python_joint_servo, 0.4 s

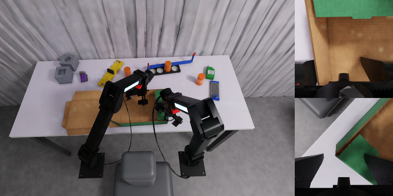R joints 21 95 44 -34 -3 65, 245 -146 72, 7 7 -99, 68 73 10, 83. L joints -33 149 116 -59 -1 -124, 407 -7 15, 0 0 -100, -100 -4 0, 73. Camera -159 -43 1004, 50 1 -87, -1 -100 -2
right.servo_j([0.359, 1.666, 0.776, -0.598, -0.046, 1.133])
right.gripper.move(0.083)
left.servo_j([-0.574, 2.595, 2.018, -1.021, -0.017, -2.172])
left.gripper.move(0.073)

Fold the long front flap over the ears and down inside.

right.servo_j([0.304, 1.734, 0.843, -0.636, -0.069, 0.749])
right.gripper.move(0.084)
left.servo_j([-0.575, 2.611, 2.014, -1.010, -0.029, -2.175])
left.gripper.move(0.071)
